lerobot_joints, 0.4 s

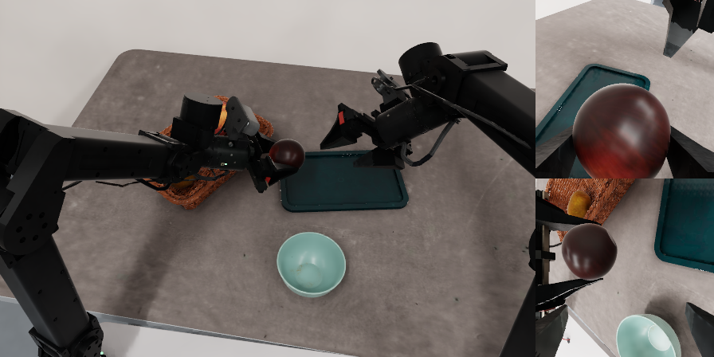R joints 20 106 95 -59 -39 12, 359 -65 194, 3 68 -73, 25 -71 -66, 88. L joints -22 98 53 14 41 15, 372 34 152, 36 -85 -39, -90 -43 11, 59. Camera -135 -2 722, 62 8 -78, 13 -99 0
{"right_j1.pos": 19.9, "right_j2.pos": 105.9, "right_j3.pos": 94.7, "right_j4.pos": -58.6, "right_j5.pos": -39.1, "right_j6.pos": 12.3, "right_grip.pos": 100, "left_j1.pos": -22.1, "left_j2.pos": 97.5, "left_j3.pos": 53.2, "left_j4.pos": 14.5, "left_j5.pos": 40.8, "left_j6.pos": 15.4, "left_grip.pos": 67}

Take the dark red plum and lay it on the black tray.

{"right_j1.pos": 20.8, "right_j2.pos": 116.6, "right_j3.pos": 109.5, "right_j4.pos": -71.3, "right_j5.pos": -43.0, "right_j6.pos": 8.6, "right_grip.pos": 100, "left_j1.pos": -23.3, "left_j2.pos": 98.2, "left_j3.pos": 52.1, "left_j4.pos": 18.6, "left_j5.pos": 43.7, "left_j6.pos": 20.4, "left_grip.pos": 21}
